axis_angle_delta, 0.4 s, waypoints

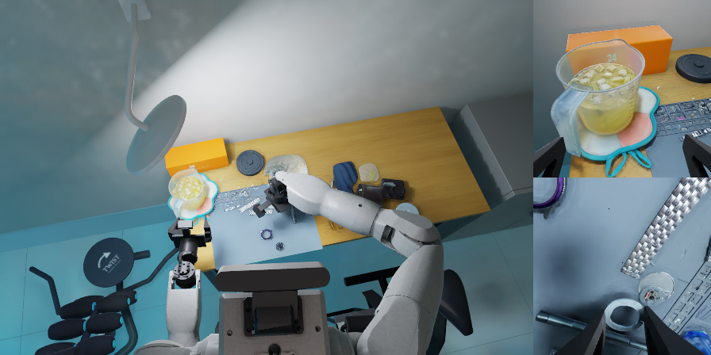R 529 -66 37, -2 1 -100, 85 53 -1, 30. L 459 239 138, 95 -2 -32, -3 -100 -2, 89. Camera 45 14 1327, 43 -3 -90, -6 -100 0

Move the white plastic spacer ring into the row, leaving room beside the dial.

right position: -10.9 6.4 0.3; rotation: -0.17 0.00 0.99 6.5; gripper: 2.7
